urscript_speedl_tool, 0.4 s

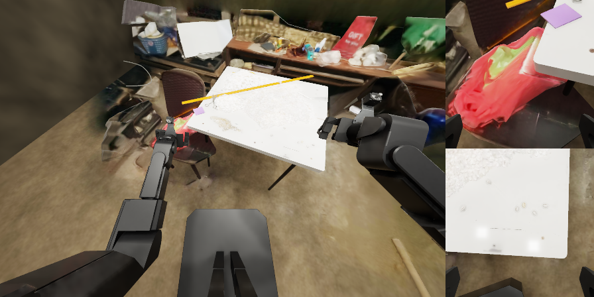R 387 347 257, 19 82 54, 94 -1 -33, 99. L -239 511 388, -8 54 84, 99 16 -1, 99. Base. Camera 594, 0 86 50, 100 0 0

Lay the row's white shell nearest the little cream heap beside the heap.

speedl(in_tool([0.000, 0.000, 0.000, 0.00, 0.00, 0.00]), a=5) # right
rq_move(2) # right
speedl(in_tool([0.000, 0.000, 0.000, 0.00, 0.00, 0.00]), a=5) # left
rq_move(3) # left
set_base([0.048, -0.010, 0.041])
